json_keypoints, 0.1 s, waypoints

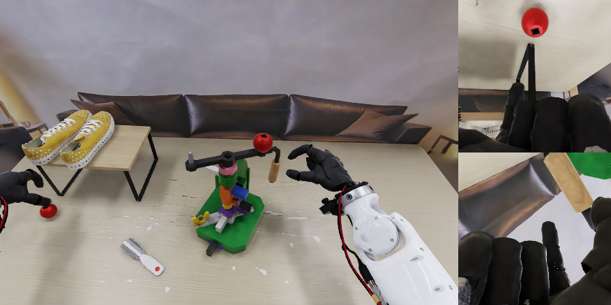R 528 -173 215, 24 96 -17, -97 24 0, 41, tips -50 -118 198, -29 -167 200, -42 -128 96, -29 -131 86, -8 -124 83. L 489 521 130, 33 -38 -86, 76 65 0, 63, tips -38 110 205, -24 186 194, -28 134 93, -16 135 89, 2 128 78. Camera 83 -17 686, 72 1 -69, 1 -100 -1
{"right": {"points": [499.6, -287.5, 234.7, 557.6, -179.9, 214.6, 498.5, -165.3, 214.8], "thumb": [-50.1, -118.5, 198.2], "index": [-28.7, -166.8, 199.8], "middle": [-42.2, -128.0, 96.2], "ring": [-28.7, -131.2, 86.3], "little": [-8.1, -123.9, 83.5]}, "left": {"points": [449.7, 566.8, 233.3, 520.5, 547.5, 129.7, 457.1, 493.7, 129.7], "thumb": [-37.9, 110.5, 204.8], "index": [-23.6, 185.9, 193.8], "middle": [-28.2, 133.7, 93.0], "ring": [-15.9, 135.1, 89.2], "little": [2.2, 127.8, 77.7]}}

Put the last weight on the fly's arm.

{"right": {"points": [500.2, -287.7, 234.4, 559.4, -180.5, 214.3, 497.8, -165.2, 214.5], "thumb": [-49.7, -118.8, 198.1], "index": [-27.7, -165.5, 199.1], "ring": [-28.8, -131.3, 86.2]}, "left": {"points": [454.3, 605.7, 186.4, 527.4, 592.8, 82.7, 465.8, 532.3, 82.8], "thumb": [-37.8, 110.6, 204.8], "index": [-23.5, 185.7, 193.8], "middle": [-28.4, 133.9, 92.9], "ring": [-16.0, 135.2, 89.2]}}
